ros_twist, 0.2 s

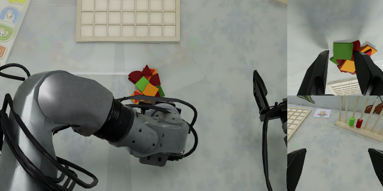R 275 -232 110, 93 19 -32, 20 -98 -1, 82. L 216 -14 18, 34 10 -94, 13 98 15, 32. Camera 151 5 686, 13 1 -99, 3 -100 0

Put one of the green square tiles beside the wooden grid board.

right_twist: {linear: {x: 0.000, y: 0.000, z: 0.000}, angular: {x: 0.00, y: 0.00, z: 0.00}}
right_gripper: {position: 0.082}
left_twist: {linear: {x: 0.005, y: 0.000, z: 0.001}, angular: {x: -0.01, y: -0.05, z: 0.03}}
left_gripper: {position: 0.014}
